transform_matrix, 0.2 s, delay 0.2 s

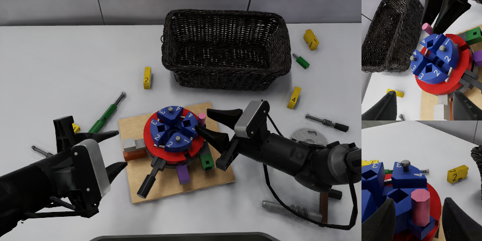R 316 -49 120, 53 82 -21, 84 -54 -1, 39. L 214 105 212, 60 -61 -52, -75 -22 -62, 43. Camera -9 9 698, 50 -1 -87, -1 -100 1
right matrix: 0.118 0.840 0.529 0.316 0.171 -0.542 0.823 -0.049 0.978 -0.007 -0.207 0.120; gripper: 0.039
left matrix: -0.263 -0.752 0.604 0.214 -0.764 -0.220 -0.606 0.105 0.589 -0.621 -0.517 0.212; gripper: 0.043

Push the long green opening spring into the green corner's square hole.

right matrix: 0.103 0.839 0.535 0.300 0.172 -0.545 0.821 -0.069 0.980 0.007 -0.201 0.136; gripper: 0.040
left matrix: -0.066 -0.734 0.676 0.262 -0.778 -0.386 -0.495 0.133 0.625 -0.559 -0.545 0.170; gripper: 0.044
